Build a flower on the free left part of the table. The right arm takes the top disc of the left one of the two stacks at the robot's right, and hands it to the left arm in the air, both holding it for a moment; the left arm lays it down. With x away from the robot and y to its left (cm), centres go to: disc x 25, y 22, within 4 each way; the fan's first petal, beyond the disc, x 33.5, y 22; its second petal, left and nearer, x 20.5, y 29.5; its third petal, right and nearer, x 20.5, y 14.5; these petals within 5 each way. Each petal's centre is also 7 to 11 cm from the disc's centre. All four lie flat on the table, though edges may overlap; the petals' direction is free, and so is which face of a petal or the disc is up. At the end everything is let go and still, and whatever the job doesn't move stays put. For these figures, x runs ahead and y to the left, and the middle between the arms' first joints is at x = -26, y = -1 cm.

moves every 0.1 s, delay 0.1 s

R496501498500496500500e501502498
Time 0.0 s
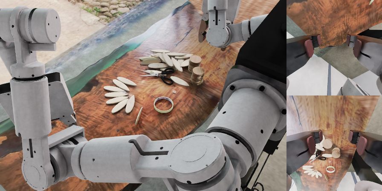C548 R583722536501600500581499441101e573676489 L437695372508600500597492522102e443653331

R487503493501486501500e504508495
R475505484502473502500e508516490
R469508473502462501500e511521485
R470511462501455500500e514523483
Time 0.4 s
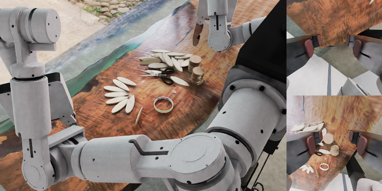C548 R574723531498600502595503469101e576680486 L437695372508600500597492522102e443653331

R476514454501454499500e515523482
R486515454500457497500e515521483
R494513461499465496500e512516487
R500508476500479497500e508510493
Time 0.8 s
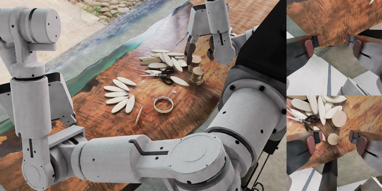C548 R564728512498600501594502534101e581689479 L437695372508600500597492522102e443653331

R503504493500493498500e504505498
R503502501
R503501503
R503500503
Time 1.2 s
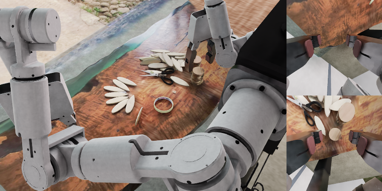C548 R564729507499600500588500547101e582691477 L437695372508600500597492522102e443653331

R503500502
R502501502
R502501503
R503501503
R503501503
R503501503
R502500503
R501500501
hold
hold
R501500501
R501500502
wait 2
R500510500e507507496
R499528499e519519490
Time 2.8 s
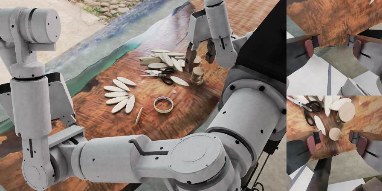C548 R563730507500600500588500547101e583691477 L437695372508600500597492522102e443653331

R500531497e521520488
R502516498e512511493
R502504499
hold
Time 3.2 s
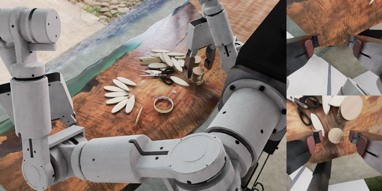C548 R563739507500600500589500546101e588696474 L437695372508600500597492522102e443653331

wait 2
R500501501500500500470
R500502501500500500470
R501501500500500500487
R501500500500500500483
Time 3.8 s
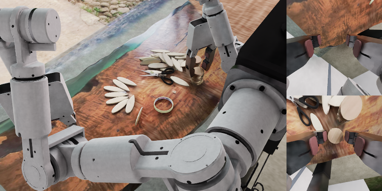C548 R563739507500600500589500546066e588697474 L437695372508600500597492522102e443653331

R500500500500500500505
hold
hold
hold
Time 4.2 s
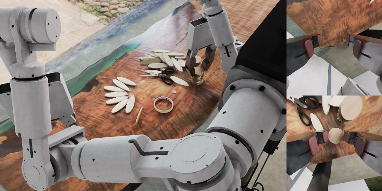C548 R563739507500600500589500546055e589697474 L437695372508600500597492522102e443653331

R500500501500500500506
hold
hold
hold
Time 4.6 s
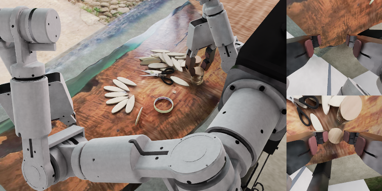C548 R563739507500600500589500546055e588696474 L437695372508600500597492522102e443653331

hold
R500494500
R500487499
R499484500
R499484501
R499491501
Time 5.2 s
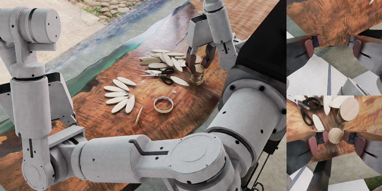C548 R563734507500600500588500547055e586694476 L437695372508600500597492522102e443653331

R499497501
hold
hold
R487495503500498500500e493493501
R459482508500492500500e478475505
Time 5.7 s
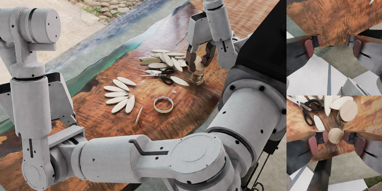C548 R562732508500600500588500547055e583691477 L437695372508600500597492522102e443653331

R440472509500488500500e468462507
R450475506500490501500e474466505
R478487502500495501500e489484501
R496497500
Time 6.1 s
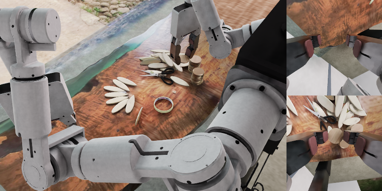C548 R544724511499600500582500558055e575681479 L437695372508600500597492522102e443653331

hold
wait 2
L502501502500501499500e500501501
L507504509501503498500e501503502
L514509519503507496500e503506504
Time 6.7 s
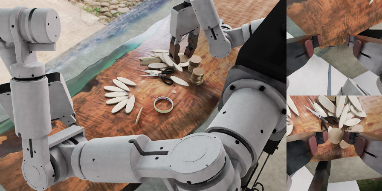C548 R543723511499600500581500558055e574680479 L438695373509600501597491521102e443654331

L521513528505511493500e504509506
L528516536506513490500e506511508
L535518542508515489500e507513510
L542519548510516488500e509515510
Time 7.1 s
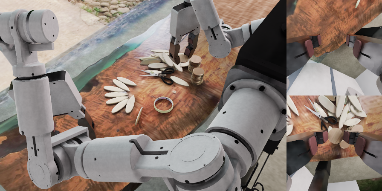C548 R543723511499600500581500558055e574680479 L447701386520598507598480503102e445657334

L548520553511518487500e510517512
L552519556513518486500e512518514
L556516559515518485500e513520514
L559514561517517485500e515520514
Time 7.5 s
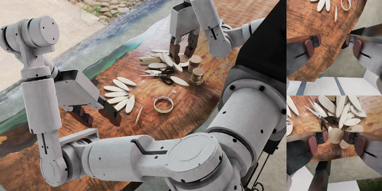C548 R544723511499600500581500558055e574680479 L467708410542589517589464471102e449664339

L560512562518516485500e516521514
L560509562519514486500e518521514
L559507563520512487500e519522513
L556505562521510487500e520521513
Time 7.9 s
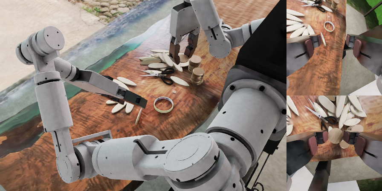C548 R544723511499600500581500558055e574680479 L492712437563572528571461441102e456672345

L552504560521507488500e521521512
L548504559521505490500e521520511
L543505556520503491500e521519511
L538505554518500492500e521517511
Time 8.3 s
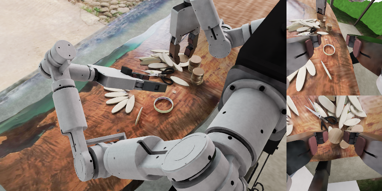C548 R544723511499600500581500558055e574680479 L511714461576552539559472424102e463680349

L533506550517499494500e521516510
L528508546515498496500e520514509
L524509542513497497500e519513508
L521510536512496498500e518512507
